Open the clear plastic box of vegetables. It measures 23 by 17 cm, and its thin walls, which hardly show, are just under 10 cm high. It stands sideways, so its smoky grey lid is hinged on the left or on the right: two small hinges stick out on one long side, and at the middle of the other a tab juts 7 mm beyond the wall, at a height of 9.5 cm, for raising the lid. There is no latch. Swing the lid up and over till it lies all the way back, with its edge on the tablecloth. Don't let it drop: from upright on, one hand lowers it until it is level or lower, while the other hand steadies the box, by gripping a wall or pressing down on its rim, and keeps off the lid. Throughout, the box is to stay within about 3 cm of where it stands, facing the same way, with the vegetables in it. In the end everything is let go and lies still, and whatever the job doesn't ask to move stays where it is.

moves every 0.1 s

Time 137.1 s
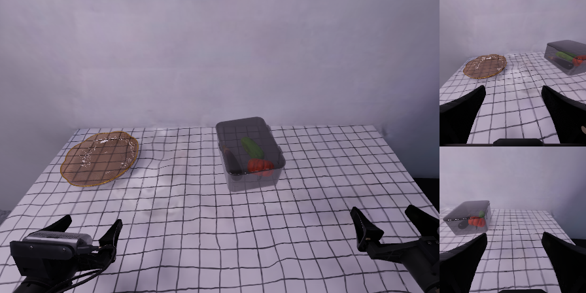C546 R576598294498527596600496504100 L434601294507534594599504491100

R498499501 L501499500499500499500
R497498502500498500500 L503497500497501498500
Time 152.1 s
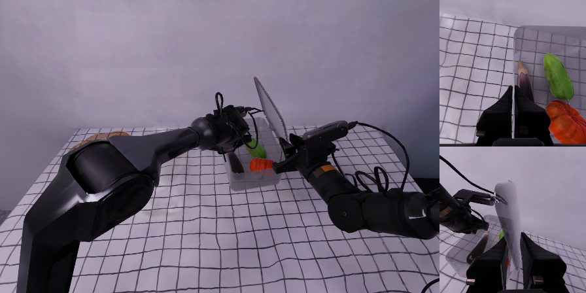C546 R540594341474522594594481530020 L502620360495587549598496518002

R512499503497501509495
R515499502495502513495
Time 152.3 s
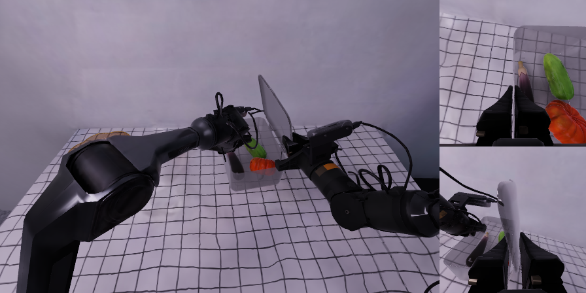C546 R542593342474522594595487529017 L502620360495587549598496518002

R517500501494502515495
R520502501492501518495
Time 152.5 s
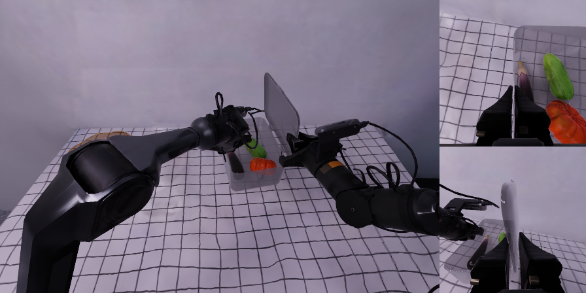C546 R544592343474521594596496527014 L502620360495587549598496518002

R522505501490500521495
R523509500489499522495
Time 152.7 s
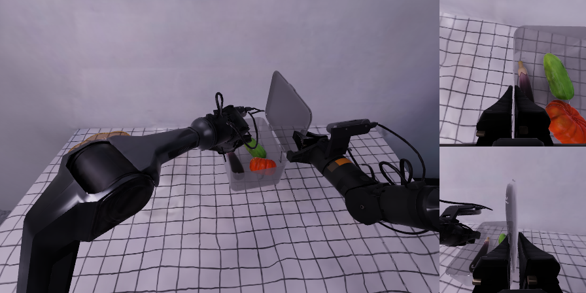C546 R548592344473522594596509526012 L502620360495587548598496518002

R521511499488498522500
R520513498488498521500
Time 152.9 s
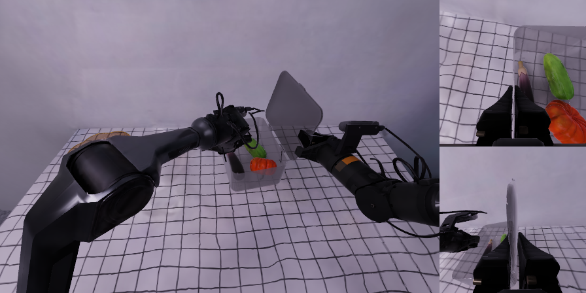C546 R551592345471522593595520525011 L502620360494587548598496519002

R519515498487497520500
R519518498487498520500
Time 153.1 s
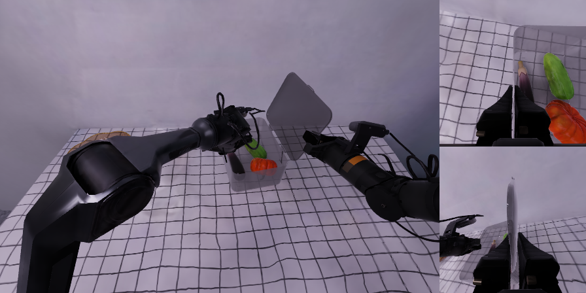C546 R556594345467524591590538523011 L502620359494588548598496519002

R518520499487499519500
R516522499487499518500 L499500502
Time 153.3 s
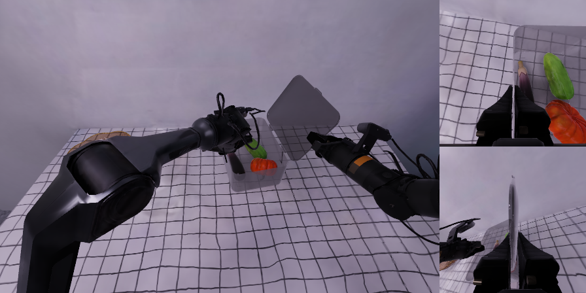C546 R559595345464524590584550520011 L502620359494588548598496519002

R516524499486500518500 L499500502
R515526498485500517500 L499500502
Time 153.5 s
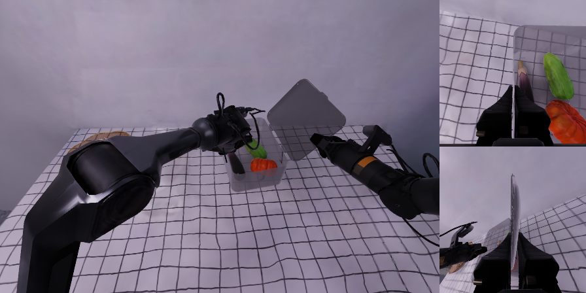C546 R562598346462526589578561516010 L502620359494588548598496519002

R513528498485501517500 L499500501
R511529498485502516500 L498500501
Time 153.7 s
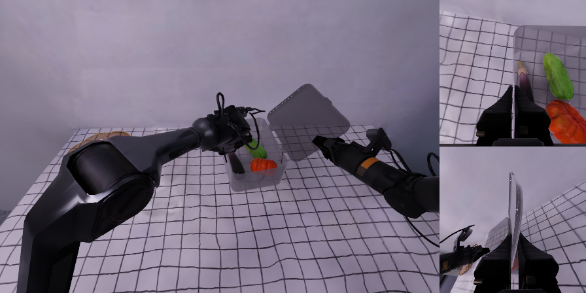C546 R564600346460527588570571510010 L502620359495588548598496519002

R510531498484504516500
R509533497484505515500
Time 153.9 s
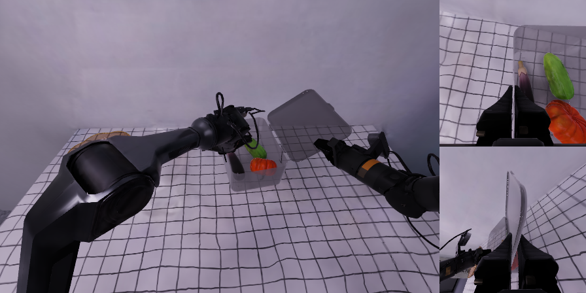C546 R566603347460528587564577505009 L502620360495588548598496519002

R508535496483507515500
R506535496483508514506
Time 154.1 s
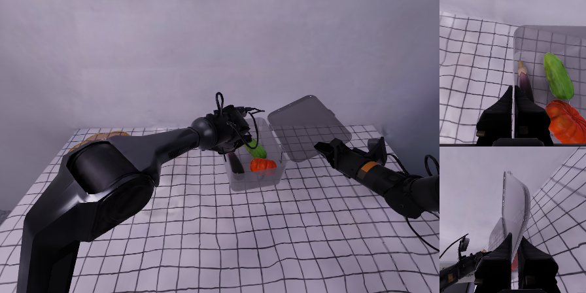C546 R568607347461531586554584494010 L502620360495588548598496518002

R504536495483508514506
R502536495482509513510
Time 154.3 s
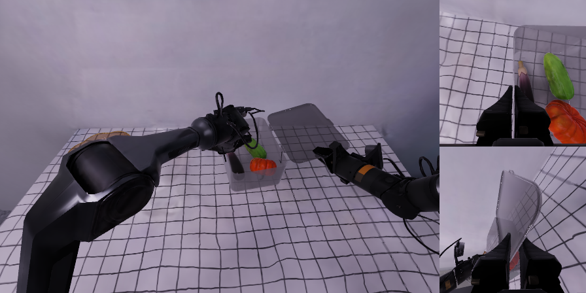C546 R568613347461536585547587485015 L502620360495588548598496518002

R500532496483511514507
R497529496483512512518
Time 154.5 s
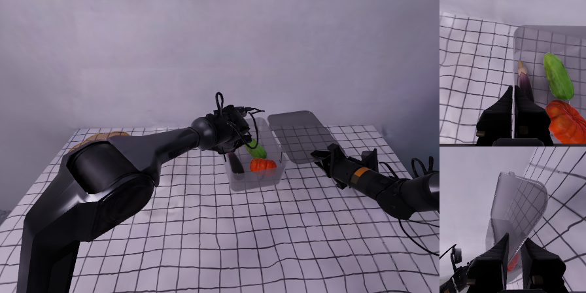C546 R568617347463540584539589475023 L502620360495588548598496518002

R496526497483512511515
R497519497487509507509
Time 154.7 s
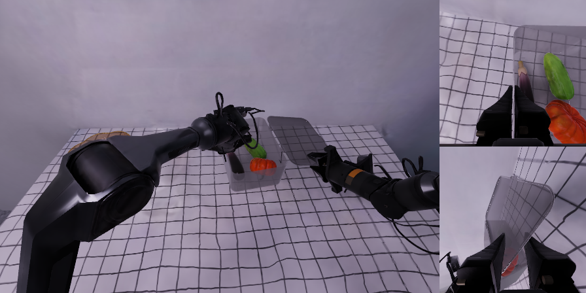C546 R567621346465545582532588466034 L502620360495588548598496518002

R498516498490506503516
R497513500493504501515
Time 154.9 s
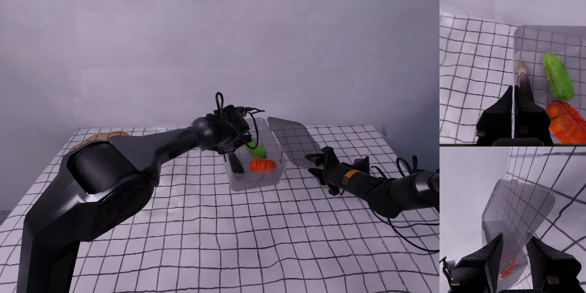C546 R566623346466548581530587461045 L502620360495588548598496518002

R497512500494503500508
R498511499494503500500
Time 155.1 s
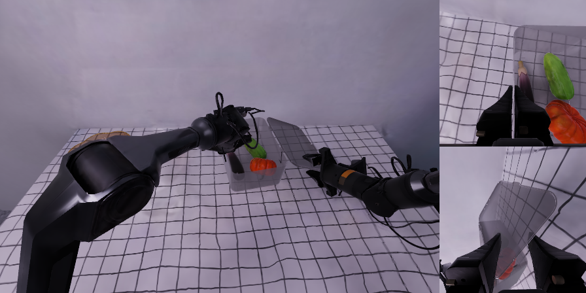C546 R565624346467549580529586459048 L502620360495588548598496518002

R498510499495502500511
R497509500496502500511
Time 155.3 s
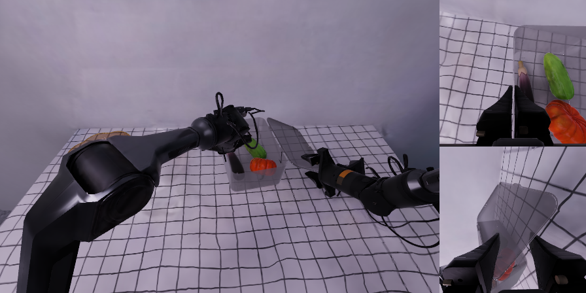C546 R564625347467551580529586457056 L502620360495588548598496518002

R497510499496502499506
R498509499496502499500
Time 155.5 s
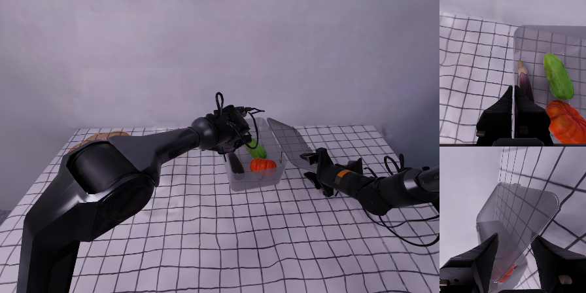C546 R563626347468551580528586456059 L502620360495588548598496518002

R500508498497501499500
R501507498497501499500
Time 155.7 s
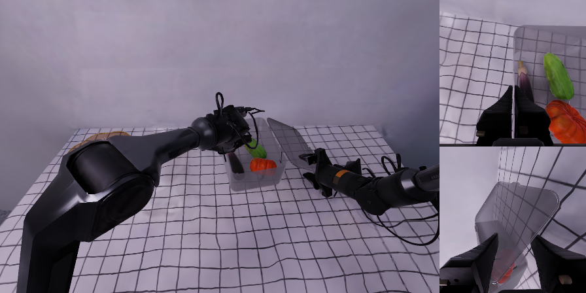C546 R563627347468552579527585455059 L502620360495588548598496518002

R502505497
R502504498
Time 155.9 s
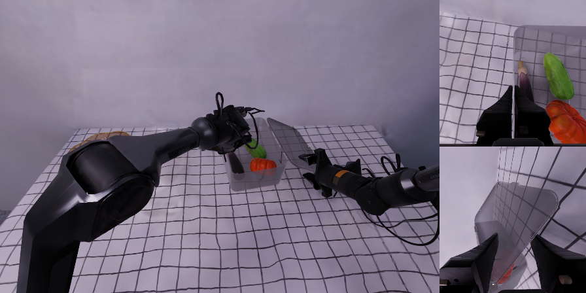C546 R563627347468552579527585455059 L502620360495588548598496518002

R502504498
R502504498
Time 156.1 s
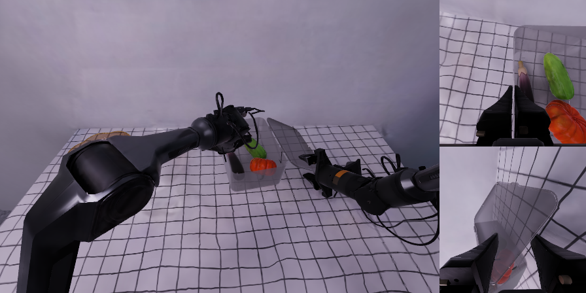C546 R563627347469553579527585455059 L502620360495588548598496518002

R502504498
R501502498
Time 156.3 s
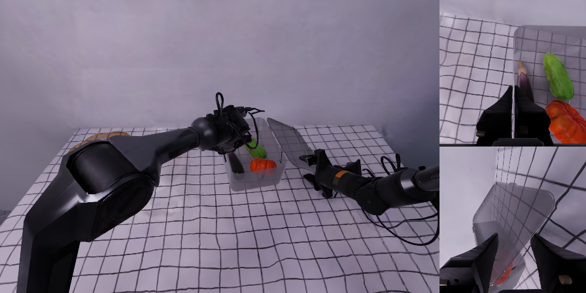C546 R563628347469553579528584454059 L502620360495588548598496518002

hold
hold
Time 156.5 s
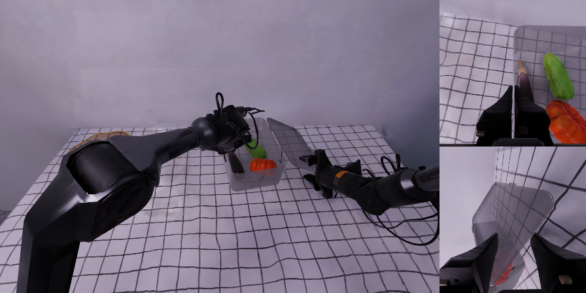C546 R563628347469554578528584453059 L502620360495588548598496518002

hold
hold
R501500496 L501500500500500500529
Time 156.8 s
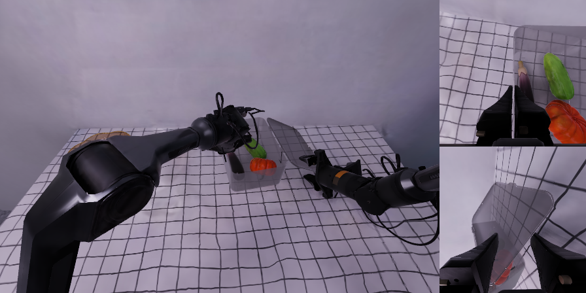C546 R563628347469554578528584453059 L502620360494587548598496518006

R502499492 L501500500500500500529
R505498482500500500506 L501496500501500499523
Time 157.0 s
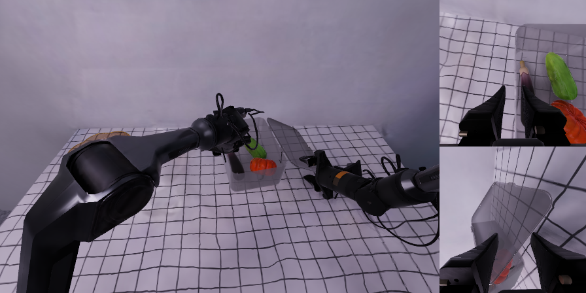C546 R564628345469554578528584453060 L501620359493588548598498518028

R507496473501499500506 L502491501501500498506
R510492469501500500508 L502480500501500498510
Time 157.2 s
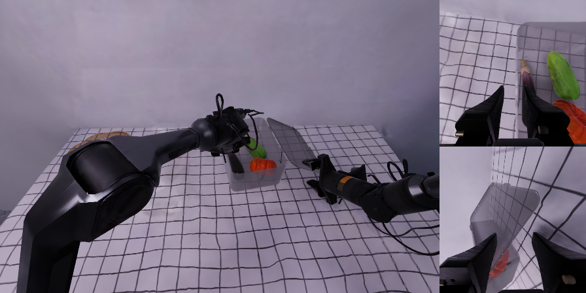C546 R565628341470555578528583452065 L501621359493588547598498518034

R509487468502499500506 L502468499501500498508
R507483473502499501508 L499456495501500497517
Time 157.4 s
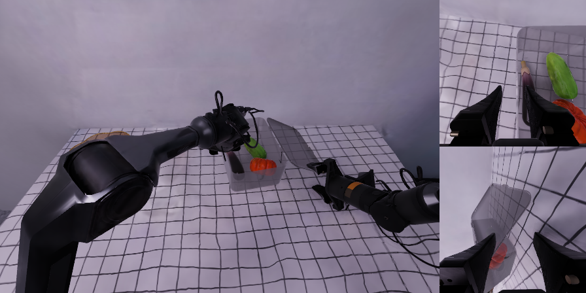C546 R567626336470555578529583452069 L500617359492588547598499518042

R505481478502499501506 L496451492501500496514
R503485484 L497458492501500496507
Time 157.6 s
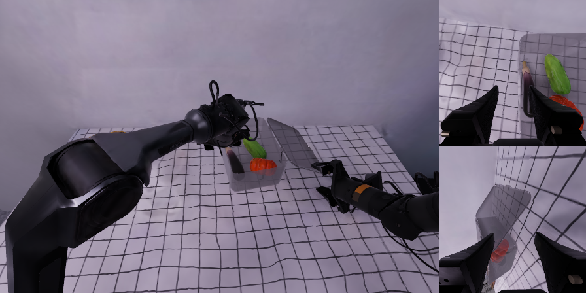C546 R568622333470553579528584454073 L499611357492588547598500518052

R503489487500499501505 L496465491501500496513
R503492489499500501505 L495471491501499496513
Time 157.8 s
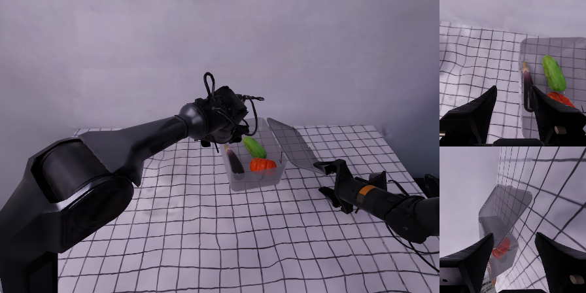C546 R568621332469553579528585455075 L498607356492588547599500517058

R502492491 L494475491501499496507
R502494492 L494479491501499497500
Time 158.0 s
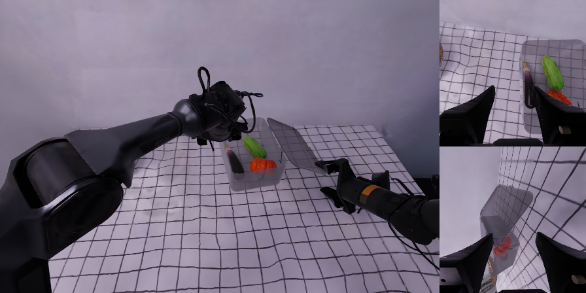C546 R568619331469552579528585455077 L496603354492588548598499517065

R502496493 L495483492501499497500
R502497493 L497485494501500497500
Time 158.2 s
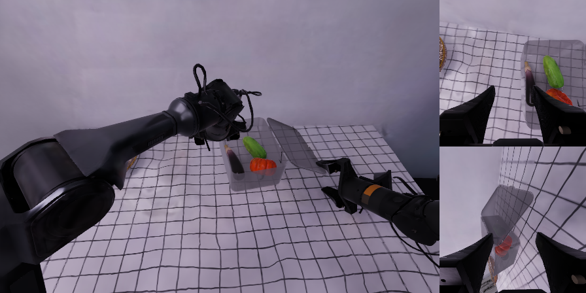C546 R568618331469552579528585455077 L495602353492588548598499518065

R501498494 L498486495501500497505
R501498494 L498487495501500497505
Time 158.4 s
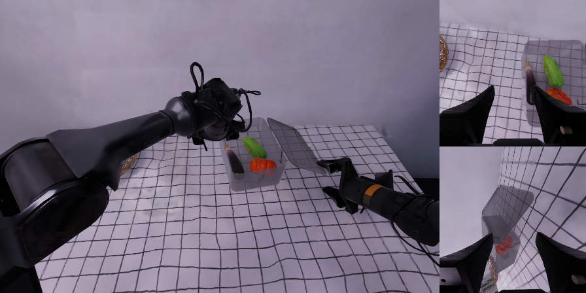C546 R568617330469552579528585455077 L495601352492587548598499518068

R501498494 L497487495501499497500
R501497494 L497487495500499497500
